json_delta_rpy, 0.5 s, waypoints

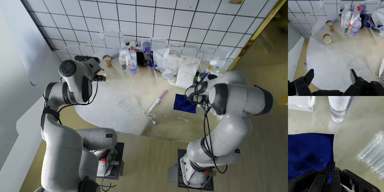R 426 -334 36, -1 0 -100, -8 -100 0, 9. L 342 365 385, 47 2 -88, 1 -100 -2, 89. Camera -188 41 1216, 48 3 -88, 10 -99 2

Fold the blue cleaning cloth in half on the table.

{"right": {"position": {"x": 2.8, "y": 48.8, "z": 55.8}, "rotation": {"roll": -6.7, "pitch": 0.6, "yaw": 0.3}, "grip": 0.00}}
